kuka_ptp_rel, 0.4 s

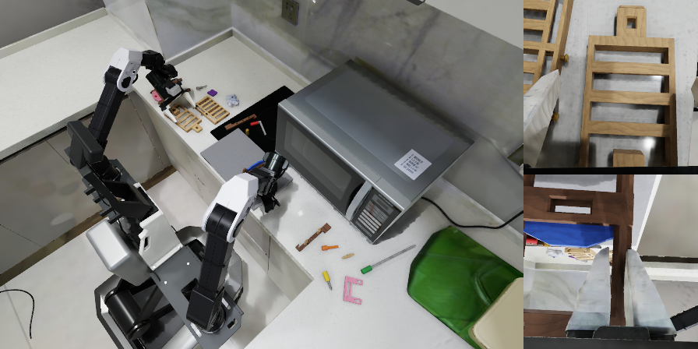R joints 21 123 -74 20 35 126, 351 -88 88, 9 64 -76, -99 13 0, 15. L joints 22 152 -111 69 -50 113, 390 366 42, 11 -76 -64, -99 -12 -2, 100. Camera 37 -514 989, 35 39 -85, 74 -67 0

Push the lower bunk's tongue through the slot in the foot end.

R: PTP_REL {A1 -0.51, A2 -0.81, A3 -0.02, A4 0.99, A5 0.20, A6 -0.58}
R: GRIP(26.0)
L: PTP_REL {A1 -2.59, A2 0.33, A3 5.15, A4 -7.72, A5 -0.66, A6 -3.82}
L: GRIP(101.0)
